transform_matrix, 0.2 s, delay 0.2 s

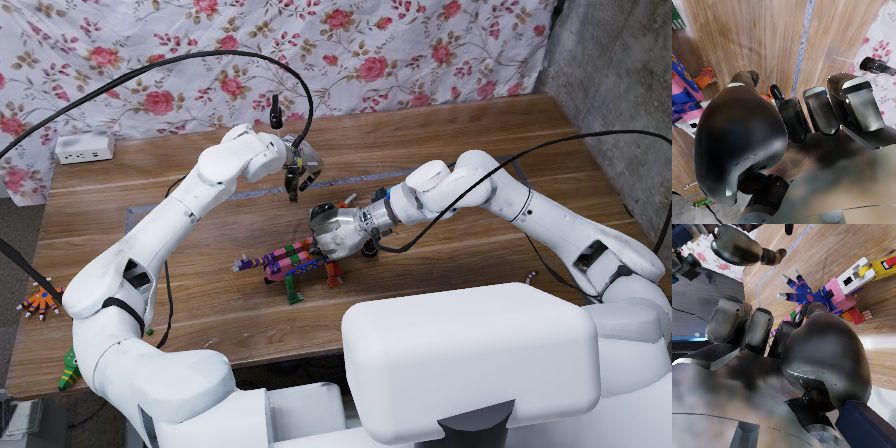R 486 44 178, 64 15 -76, 27 -96 3, 3, tips 6 -165 232, 6 -175 234, 9 -149 145, 31 -152 139, 49 -153 126. L 628 82 162, 4 21 -98, 87 -49 -7, 22, tips -31 156 224, -31 187 222, -17 158 128, 3 162 122, 21 171 111. Camera -174 120 1060, 61 -9 -78, -15 -99 0
right matrix: 0.723 0.269 0.636 0.486 0.225 -0.963 0.150 0.044 0.653 0.035 -0.757 0.178; gripper: 0.003; thumb: 0.006 -0.165 0.232; index: 0.006 -0.175 0.234; middle: 0.009 -0.149 0.145; ring: 0.031 -0.152 0.139; little: 0.049 -0.153 0.126
left matrix: 0.498 0.866 0.038 0.628 0.844 -0.495 0.208 0.082 0.199 -0.072 -0.977 0.162; gripper: 0.022; thumb: -0.031 0.156 0.224; index: -0.031 0.187 0.222; middle: -0.017 0.158 0.128; ring: 0.003 0.162 0.122; little: 0.021 0.171 0.111

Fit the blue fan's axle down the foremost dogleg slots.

right matrix: 0.708 0.272 0.652 0.483 0.289 -0.954 0.084 0.051 0.645 0.128 -0.753 0.176; gripper: 0.000; thumb: 0.005 -0.164 0.233
left matrix: 0.498 0.866 0.037 0.628 0.844 -0.494 0.208 0.082 0.199 -0.072 -0.977 0.162
